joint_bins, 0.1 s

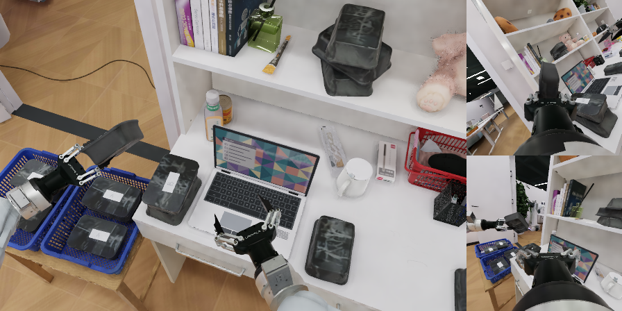R joints -18 41 -55 132 57 -16 42, 444 40 278, 76 59 -26, 63 -77 12, 102. L joints 88 -47 -54 -89 -21 -27 40, 523 398 252, 85 -52 1, -43 -72 -55, 49. Camera 87 -55 1003, 55 16 -82, 27 -96 0

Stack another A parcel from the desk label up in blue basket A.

125 125 130 130 134 126 133 255 138 128 123 120 142 134 121 15
